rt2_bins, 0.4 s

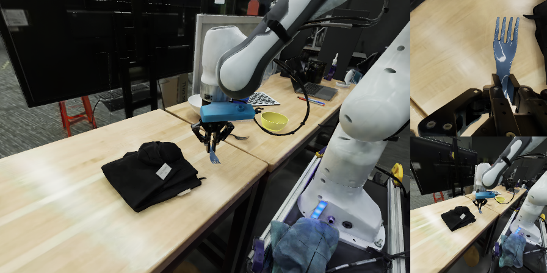R 349 103 70, -2 0 -100, 64 77 -1, 15. Camera 42 587 458, 48 -70 -52, -80 -60 7

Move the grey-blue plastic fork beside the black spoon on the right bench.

0 128 128 128 128 129 129 255
